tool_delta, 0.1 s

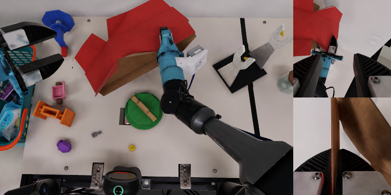R 46 532 352, -9 26 96, 15 96 -25, 3. L -203 391 226, 70 37 61, 4 -87 48, 47. Camera 700, -1 96 27, 100 1 0

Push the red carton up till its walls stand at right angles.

R470481481496479490497 L500500500500500500501
